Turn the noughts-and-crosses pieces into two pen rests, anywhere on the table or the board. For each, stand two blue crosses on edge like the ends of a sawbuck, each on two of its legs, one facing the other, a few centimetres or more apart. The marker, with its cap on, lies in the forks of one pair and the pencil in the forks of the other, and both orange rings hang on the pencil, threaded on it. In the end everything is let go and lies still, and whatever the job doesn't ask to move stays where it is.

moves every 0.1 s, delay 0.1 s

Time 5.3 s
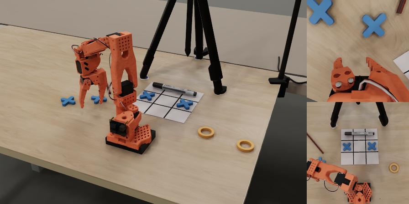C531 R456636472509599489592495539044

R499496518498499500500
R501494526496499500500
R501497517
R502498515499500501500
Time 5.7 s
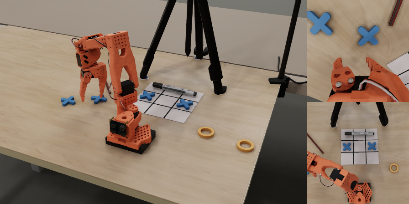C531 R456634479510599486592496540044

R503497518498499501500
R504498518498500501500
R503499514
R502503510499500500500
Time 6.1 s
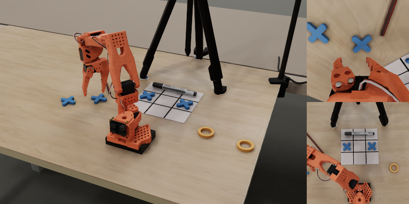C531 R457633485510598484591498541044

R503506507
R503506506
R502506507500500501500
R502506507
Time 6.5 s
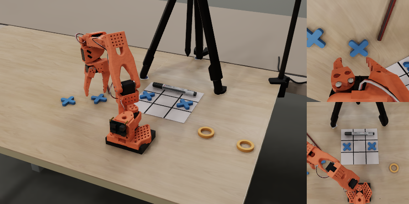C531 R457636486510598481591498541044

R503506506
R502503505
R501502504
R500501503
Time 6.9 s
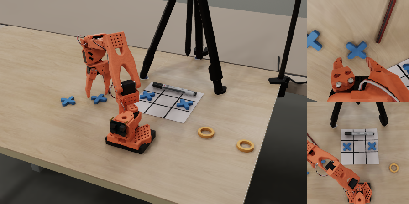C531 R458637487511597480591499541044

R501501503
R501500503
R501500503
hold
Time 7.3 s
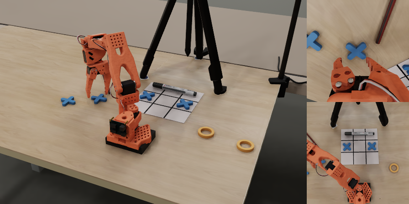C531 R458637487510597480591499541044

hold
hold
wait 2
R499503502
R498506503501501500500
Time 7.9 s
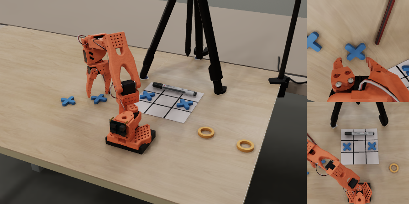C531 R458637488510598481591499541044

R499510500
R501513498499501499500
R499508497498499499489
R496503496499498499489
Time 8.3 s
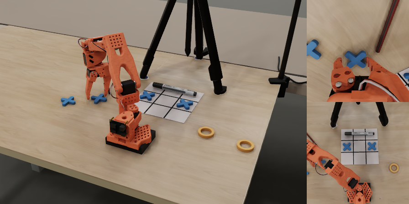C531 R457641490509598483591499541040

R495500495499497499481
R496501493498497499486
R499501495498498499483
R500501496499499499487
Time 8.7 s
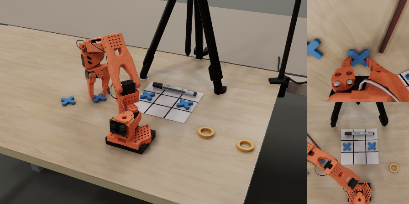C531 R456641489509598484590499543026

R500501497499500499488
R500501497499500499488
R500501496
R500495497
R500490497
R499483499
R498476500
